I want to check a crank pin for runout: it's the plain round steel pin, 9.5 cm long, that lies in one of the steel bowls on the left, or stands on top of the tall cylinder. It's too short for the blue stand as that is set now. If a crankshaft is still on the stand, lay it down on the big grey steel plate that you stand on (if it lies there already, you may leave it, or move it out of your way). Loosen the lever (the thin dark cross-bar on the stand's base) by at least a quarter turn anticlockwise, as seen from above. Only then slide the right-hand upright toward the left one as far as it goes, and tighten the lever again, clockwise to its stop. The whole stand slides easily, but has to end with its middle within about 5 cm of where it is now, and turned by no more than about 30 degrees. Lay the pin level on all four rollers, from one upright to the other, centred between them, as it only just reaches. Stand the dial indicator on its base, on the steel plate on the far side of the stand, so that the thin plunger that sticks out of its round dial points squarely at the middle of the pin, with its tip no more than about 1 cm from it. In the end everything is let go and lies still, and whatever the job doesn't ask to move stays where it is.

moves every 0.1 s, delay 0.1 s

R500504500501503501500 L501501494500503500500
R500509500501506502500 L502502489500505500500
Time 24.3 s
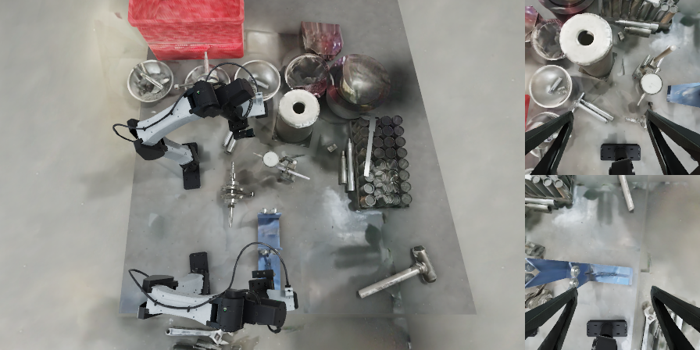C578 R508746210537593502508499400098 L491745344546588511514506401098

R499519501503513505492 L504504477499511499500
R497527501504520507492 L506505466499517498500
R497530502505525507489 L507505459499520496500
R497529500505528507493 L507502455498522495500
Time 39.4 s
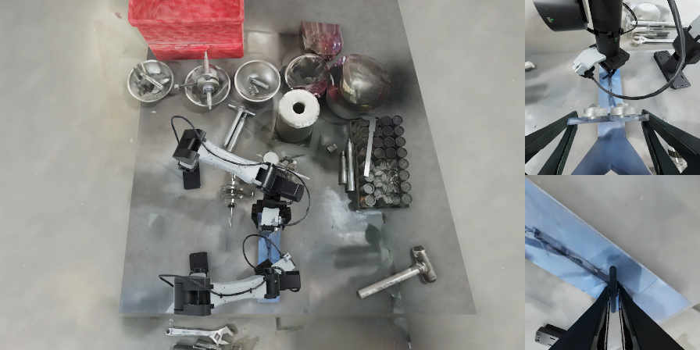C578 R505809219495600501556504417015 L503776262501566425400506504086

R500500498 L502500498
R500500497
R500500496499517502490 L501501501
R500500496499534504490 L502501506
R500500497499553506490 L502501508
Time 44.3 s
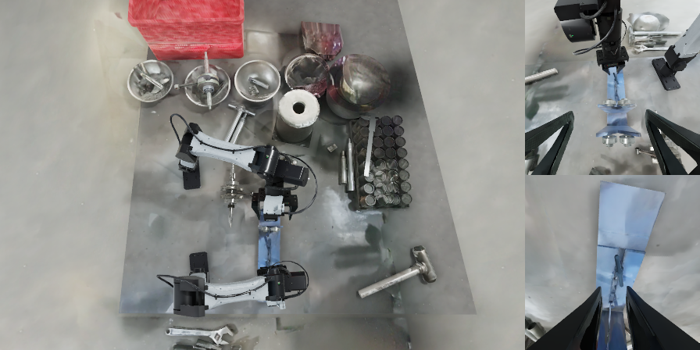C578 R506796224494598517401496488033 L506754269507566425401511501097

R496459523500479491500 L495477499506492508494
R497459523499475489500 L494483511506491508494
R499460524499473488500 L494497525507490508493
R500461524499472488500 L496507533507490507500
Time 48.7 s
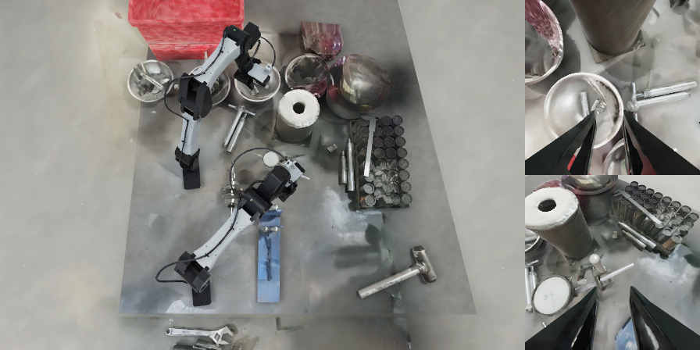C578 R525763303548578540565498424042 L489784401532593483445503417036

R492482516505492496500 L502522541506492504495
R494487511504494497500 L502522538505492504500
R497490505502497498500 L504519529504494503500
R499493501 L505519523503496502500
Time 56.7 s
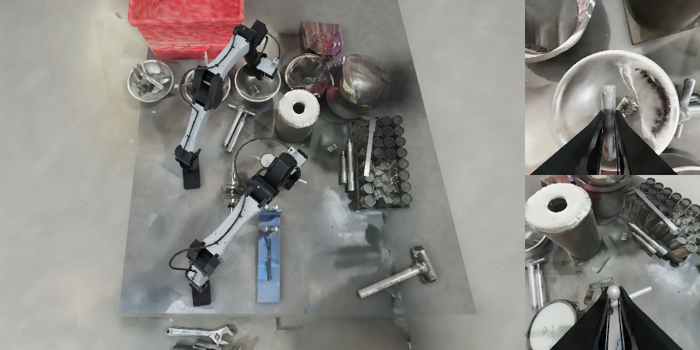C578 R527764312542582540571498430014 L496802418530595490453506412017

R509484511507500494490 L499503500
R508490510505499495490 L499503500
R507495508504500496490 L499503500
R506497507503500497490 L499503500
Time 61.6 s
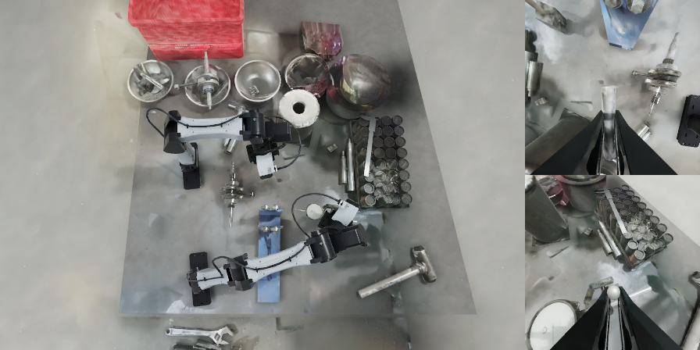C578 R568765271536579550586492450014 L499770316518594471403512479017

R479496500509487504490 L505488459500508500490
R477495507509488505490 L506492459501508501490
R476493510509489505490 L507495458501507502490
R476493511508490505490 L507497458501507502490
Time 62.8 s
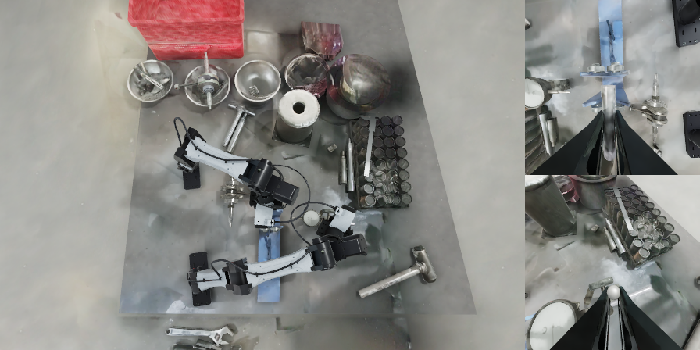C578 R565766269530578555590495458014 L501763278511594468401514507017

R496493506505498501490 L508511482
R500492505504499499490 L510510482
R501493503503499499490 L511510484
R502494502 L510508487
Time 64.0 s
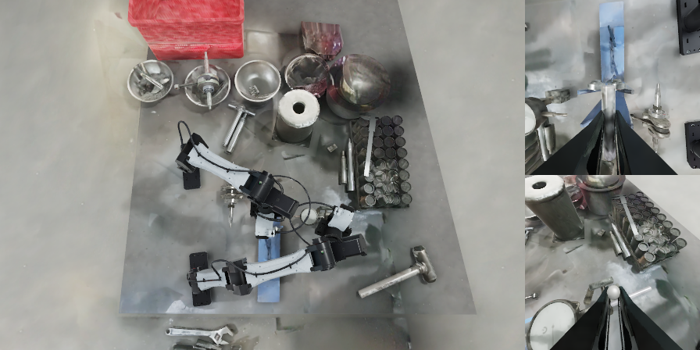C578 R563764271527575560592498460014 L501767271512594468401514505017

R500504500 L507510495
R500504500 L506509495
R500504500 L505508495
R500504500 L503505497
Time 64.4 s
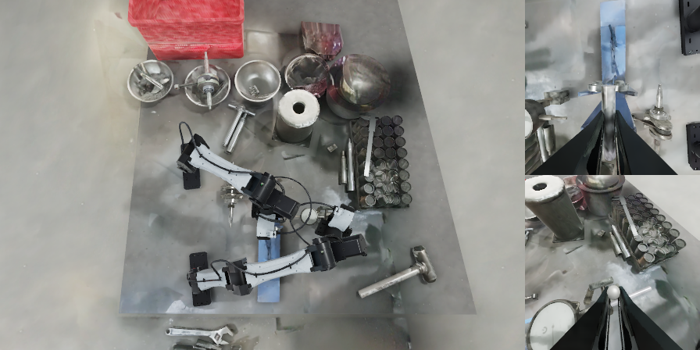C578 R563764271528575560592498460014 L502768270511594469401513505017

R500504500 L502501498
R500503500
R500503500
R500503500
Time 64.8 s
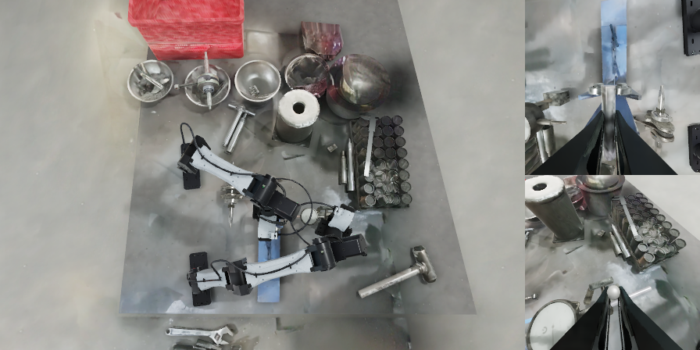C578 R563764271528575560592498460014 L503769269511594469401513505017

R500503500
R500503500 L500501500
R500503500 L500503501
R500503500 L500507500
R500503500 L500510500
R500503500 L500509500
R500503500 L500505500
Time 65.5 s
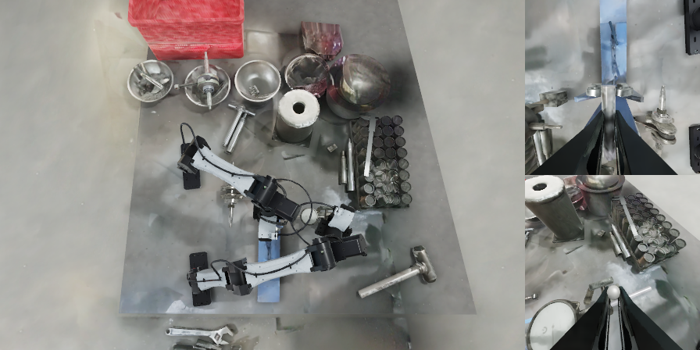C578 R563764271528575560592498460014 L503771269511595469401513505017

R500503500 L500505500
R500503500 L500505500
R498503500 L499505500500501500516
R497504500 L499505500500501500516
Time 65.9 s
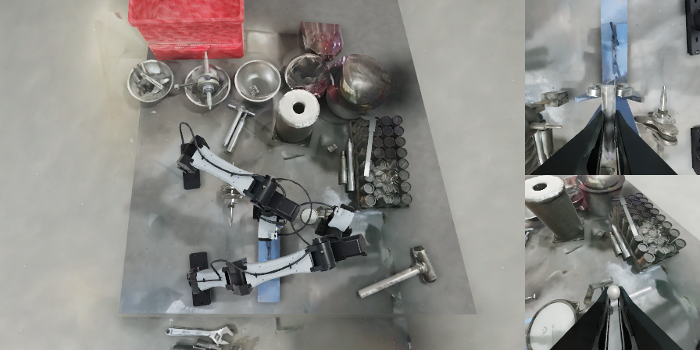C578 R563764271528575560592498460014 L503772269512594469401514505017

R493504499 L499501502500501500513
R489505499 L498493503
R485504499499499501490 L498483508499501499500
R482497498 L498474512498501499500
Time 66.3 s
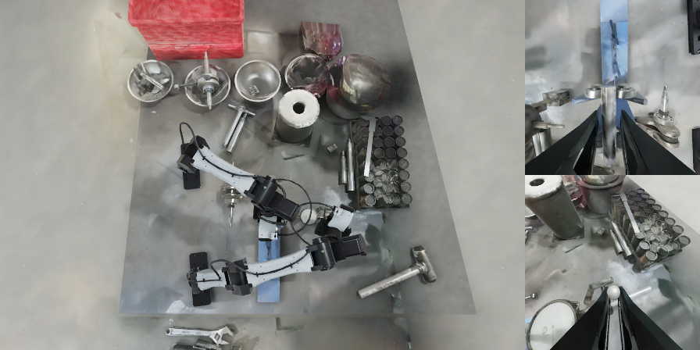C578 R563766270527576560592500460014 L503773269511594469401513505031

R480496497 L499469520494502498500
R479497497 L500468527490502498500
R479497497499499500490 L501473534486503499500
R481498498 L499475531485504498500
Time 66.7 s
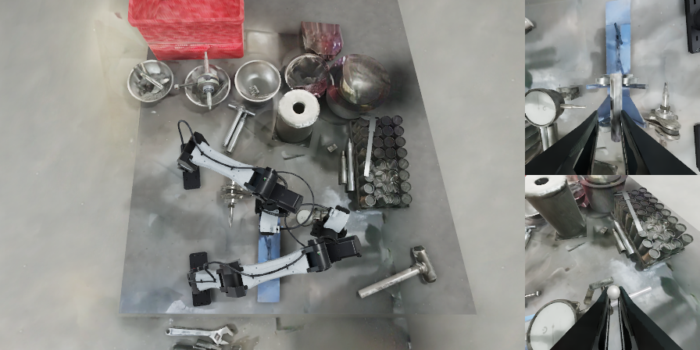C578 R559766270526576560592500460014 L506767274514593465401516503031

R485498499 L495481521487505499500
R486498500 L495485514488506499506
R487499501499498499490 L496487510488506498506
R487499501 L496487511489505498500
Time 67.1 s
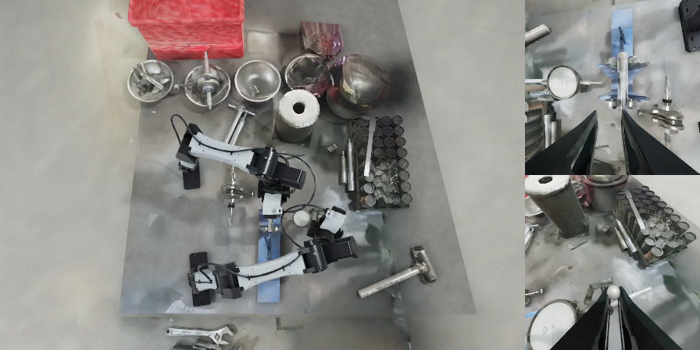C578 R557766269526576560592500460014 L508764282515588455402518502035

R487499501 L497486511490504498500
R486499500 L496484507491504497500
R487499500 L495486504492504498500
R487499500 L494486504493504498500
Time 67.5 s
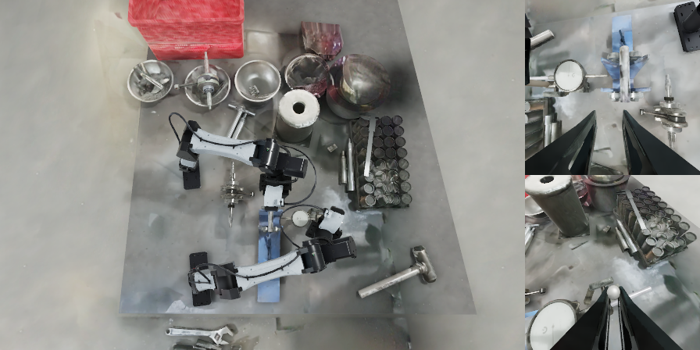C578 R556766269526576560592500460014 L509764286515585450402519503036

R487499501 L495487506493503498500
R487500500 L495487507492502498500
R487500500 L494488506493502499500
R489500501 L493488503494502499500
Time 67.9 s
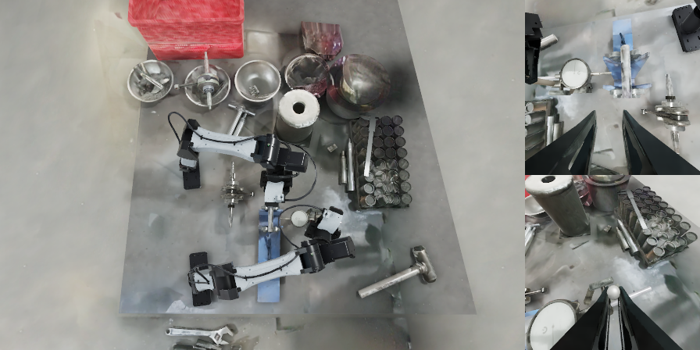C578 R555767269526576560592500461014 L510763288515583446402520503036

R490500501 L493488500495502499500
R490499501 L492488499496502499500
R491499501 L493489500496502499500
R492500500 L493489500496501499500
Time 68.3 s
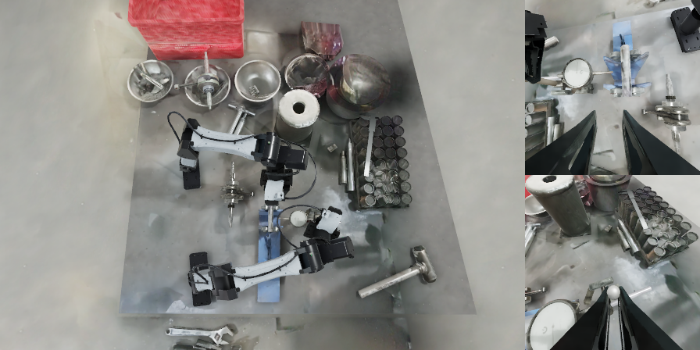C578 R554766269526576560592500461014 L510763289515582445402521504036

R495500500 L493490500497501500500
R498500499 L494493500
R500500498 L496498500
R501500498
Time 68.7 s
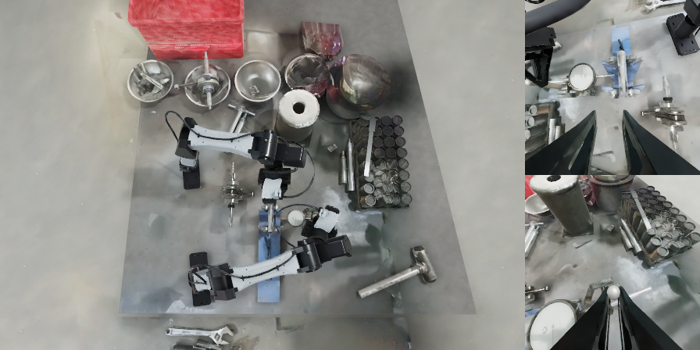C578 R552766270525576560593500462014 L508760288515580442402522504036

R501500498
R500500498
R501500498
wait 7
R500499500
hold
R499499501
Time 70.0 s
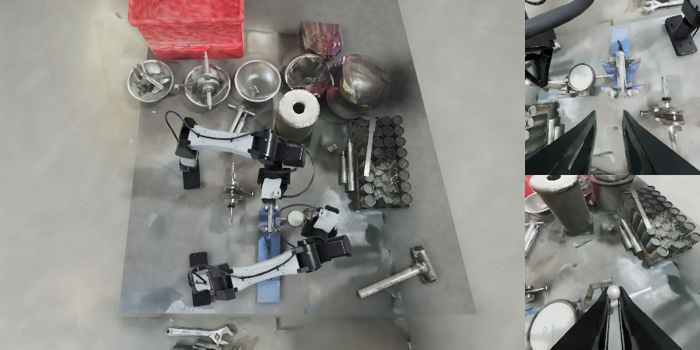C578 R552766270525576560593500462014 L508760288515580442402521504036

R498498501500502500490
R498499502
R497500502
R499502503
R500505504
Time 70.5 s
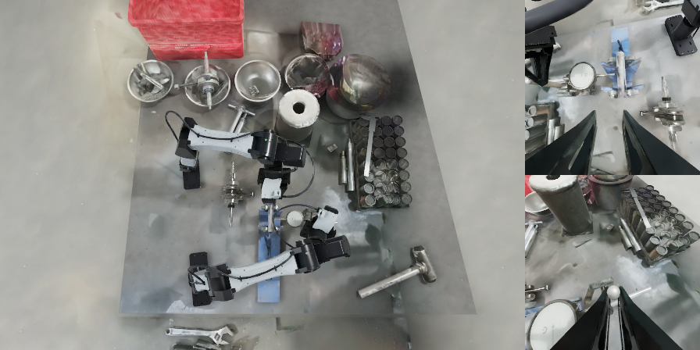C578 R551766269526576559592499461014 L508760288515580442402521504036

R502506504
R503505504
R503504504501501500533
R503504503501501500533
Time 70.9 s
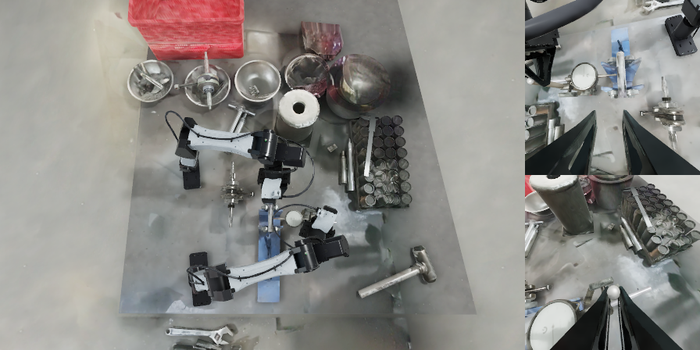C578 R550766269525577559592500461014 L508760288515580442402521504036

R502509501499502502525
R501551495491504515500
R504590492486506526500
R505597491485506528500
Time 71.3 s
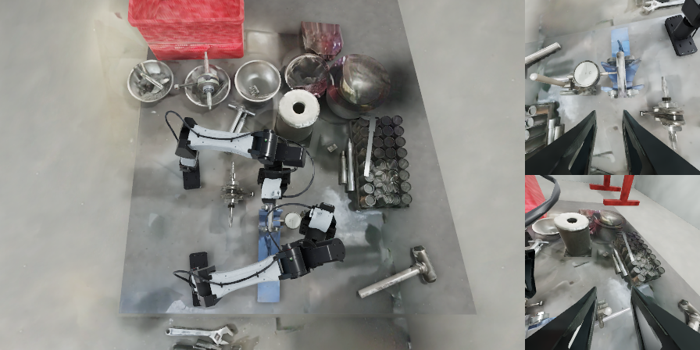C578 R551744273539559571592483464046 L508760288515580442402521504036

R503582490486506524500
R502557491489504517500
R500535493492503510500
R499520495495502506500
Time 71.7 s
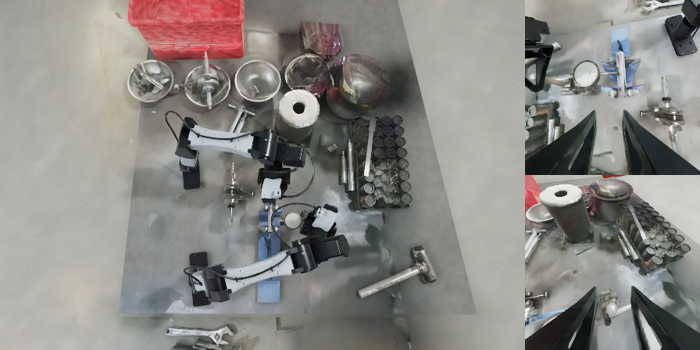C578 R551762271529572563592497461046 L508760288515580442402521504036

R499510497497501503500
R499506499
R500504500
R500502501
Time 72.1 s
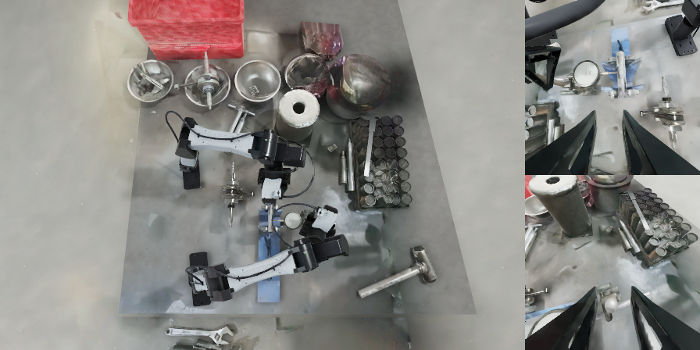C578 R551766270527575560592499460046 L508760288515580442402521504036

hold
hold
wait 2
R500500500
R499501499501499499488
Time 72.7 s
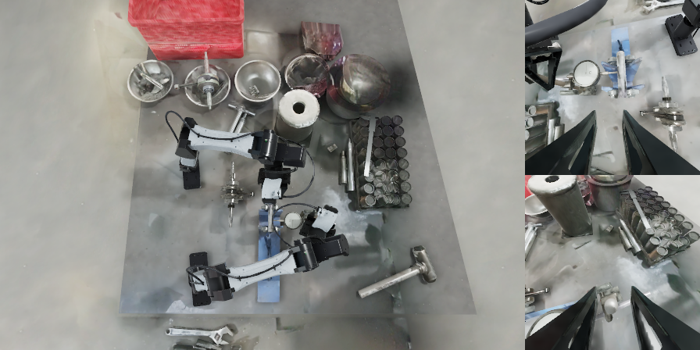C578 R551766270527576560592499460046 L508760289515580442402521504036

R499501499501499499488
R499500498501499499484
R500496498501499498490
R500495498501499497491
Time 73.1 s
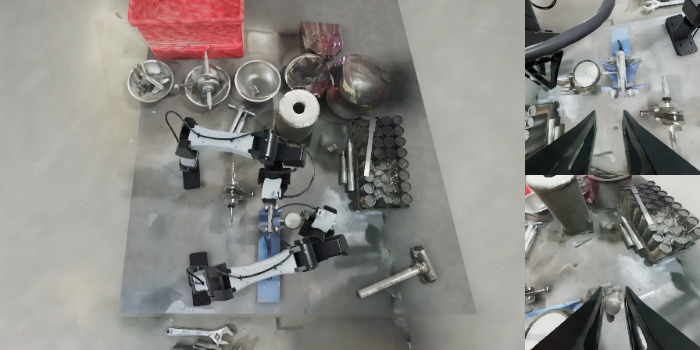C578 R550769270525577559592501460030 L508760289515580442402521504036

R500495498501499497500
R500494498501499497477
R501491499502500497479
R500490499502499497487
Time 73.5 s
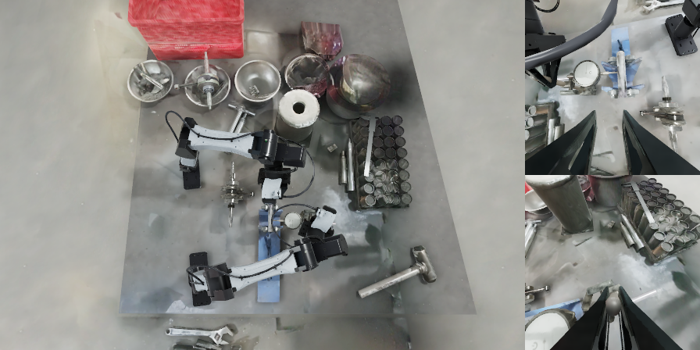C578 R550770270525577559592501460014 L508760289515580442402521504036

R501490499502499497487
R500490499502499497487
R500490500502500497490
R500490500502500497490
R500491500502501497490
R501491500502502498490
R501491500502503498490
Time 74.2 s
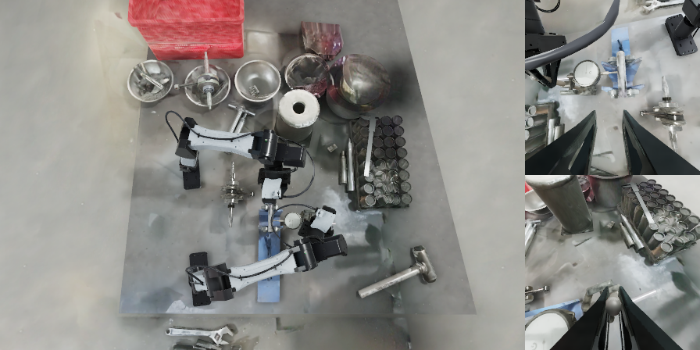C578 R550770270525577559592500460014 L508760289515580442402521504036

R501491500501504498490
R501491500501505498490
R502491501501505499490
R502491501501504499531
